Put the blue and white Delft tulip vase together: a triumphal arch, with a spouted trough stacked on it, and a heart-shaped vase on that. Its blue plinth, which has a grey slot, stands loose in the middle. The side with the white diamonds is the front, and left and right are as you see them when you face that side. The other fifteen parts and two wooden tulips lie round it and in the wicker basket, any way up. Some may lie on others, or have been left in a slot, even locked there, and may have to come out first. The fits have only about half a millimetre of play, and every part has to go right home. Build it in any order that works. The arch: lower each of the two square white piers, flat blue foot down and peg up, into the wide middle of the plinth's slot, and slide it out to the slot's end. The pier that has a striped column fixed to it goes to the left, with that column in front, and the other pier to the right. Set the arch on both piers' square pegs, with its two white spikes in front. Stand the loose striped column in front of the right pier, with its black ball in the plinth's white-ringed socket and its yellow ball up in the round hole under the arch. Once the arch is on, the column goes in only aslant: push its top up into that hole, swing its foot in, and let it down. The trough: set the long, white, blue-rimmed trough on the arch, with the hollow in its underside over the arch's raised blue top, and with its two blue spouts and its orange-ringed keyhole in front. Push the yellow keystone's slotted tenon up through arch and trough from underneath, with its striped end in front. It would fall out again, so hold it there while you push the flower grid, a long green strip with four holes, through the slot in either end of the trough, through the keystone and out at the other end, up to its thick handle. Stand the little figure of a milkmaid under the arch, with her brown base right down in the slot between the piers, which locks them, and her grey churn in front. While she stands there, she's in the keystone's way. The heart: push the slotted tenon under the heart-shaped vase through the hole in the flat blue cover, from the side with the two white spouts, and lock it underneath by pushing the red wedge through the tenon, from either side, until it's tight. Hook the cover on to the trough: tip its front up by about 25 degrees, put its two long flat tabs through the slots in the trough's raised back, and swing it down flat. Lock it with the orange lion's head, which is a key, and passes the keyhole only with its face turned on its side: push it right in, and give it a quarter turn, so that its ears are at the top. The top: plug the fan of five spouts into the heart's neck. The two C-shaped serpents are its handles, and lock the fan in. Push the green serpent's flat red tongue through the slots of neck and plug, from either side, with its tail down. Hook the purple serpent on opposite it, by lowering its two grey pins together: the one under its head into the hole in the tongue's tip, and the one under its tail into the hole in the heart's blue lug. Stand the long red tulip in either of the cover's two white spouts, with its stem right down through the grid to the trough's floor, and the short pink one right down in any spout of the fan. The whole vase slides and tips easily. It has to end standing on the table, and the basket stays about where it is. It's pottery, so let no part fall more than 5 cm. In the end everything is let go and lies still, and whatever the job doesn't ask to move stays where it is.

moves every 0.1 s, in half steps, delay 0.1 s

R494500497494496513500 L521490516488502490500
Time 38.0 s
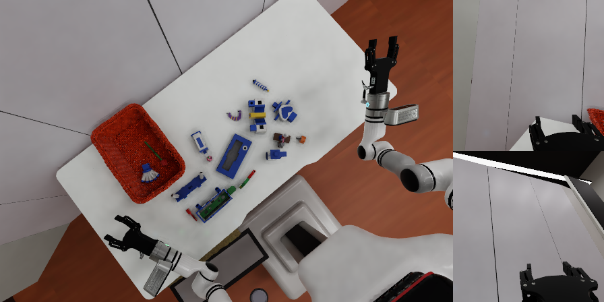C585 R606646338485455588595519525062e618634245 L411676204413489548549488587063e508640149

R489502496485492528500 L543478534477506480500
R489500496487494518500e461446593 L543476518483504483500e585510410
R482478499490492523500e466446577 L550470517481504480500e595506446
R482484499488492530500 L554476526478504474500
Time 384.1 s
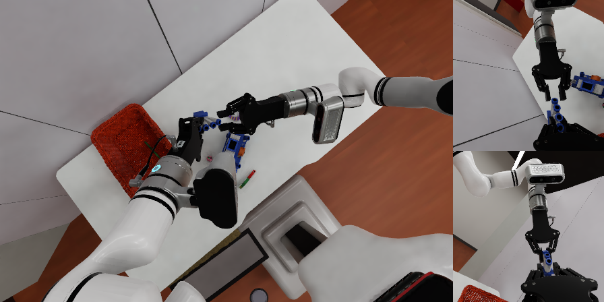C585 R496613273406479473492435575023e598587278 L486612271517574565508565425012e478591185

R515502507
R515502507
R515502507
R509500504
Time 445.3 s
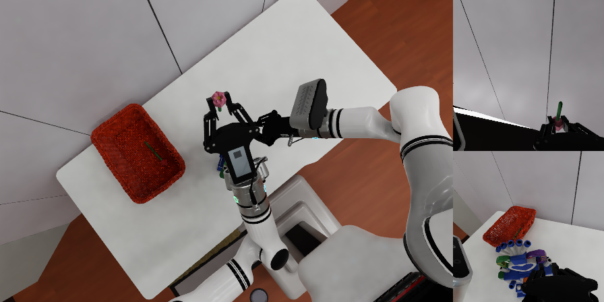C585 R515647275429570509531520593018e559557229 L497580274470450581407498464018e480605180

L504548487
L506548487
L509560483
L511574484e527554476
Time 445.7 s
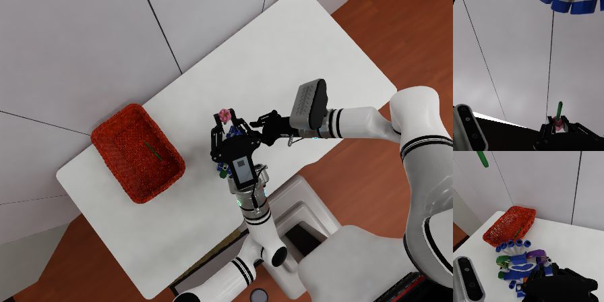C585 R515647275429570509531520593018e559557229 L499591271470450581407498464018e483612178

L506548487e520540479
L506552489
L508554487
L508554487
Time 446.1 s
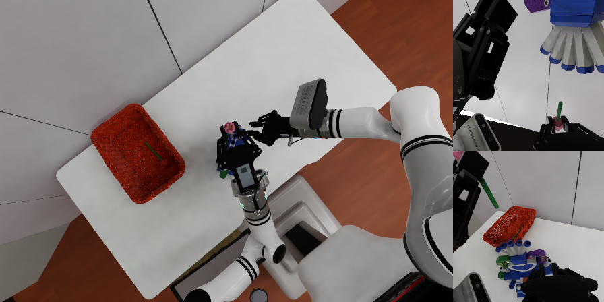C585 R515647275429570509531520593018e559557229 L501602268469450581407498464018e487620175

L506542489
L504532491
L501526494
L500522498
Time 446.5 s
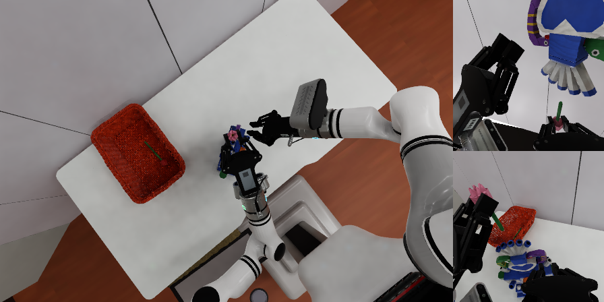C585 R515647275429570509531520593018e559557229 L502610266469450581407498464018e491624174

L500520500
L500518498
L498516498
L498516498
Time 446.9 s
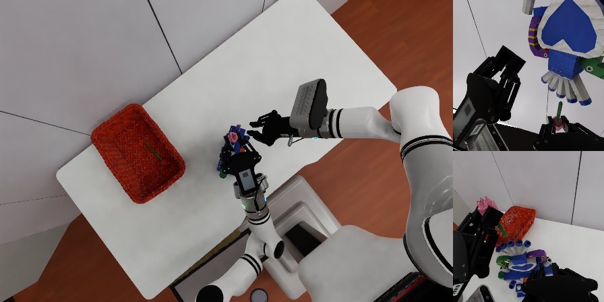C585 R515647275429570509531520593018e559557229 L502614266469450581407499464018e493626173

L500516498
L500512500
L500506500
hold
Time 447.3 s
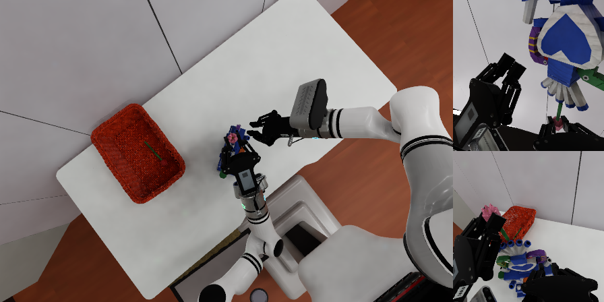C585 R515647275429570509531520593018e559557229 L502616266469450581407498464018e494627173

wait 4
L502502500
L504504501500502498490
hold
hold
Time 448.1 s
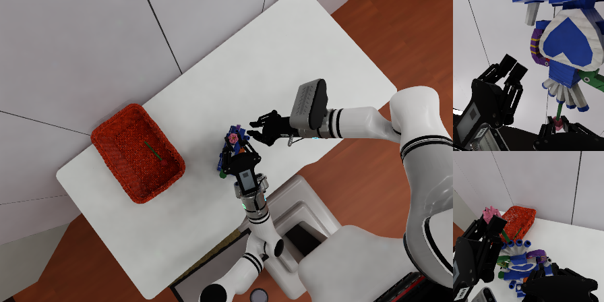C585 R515647275429570509531520593018e559557229 L502617266469450581407499464018e495627173

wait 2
L500500502
hold
L500506502
L500512502
L500512500
L502506500
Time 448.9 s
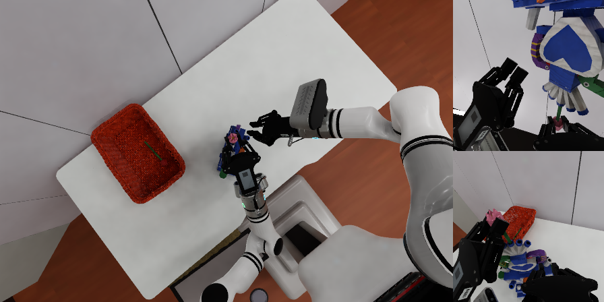C585 R515647275429570509531520593018e559557229 L502618266469450581407499464018e495628173

hold
hold
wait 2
L498506500
L498512500
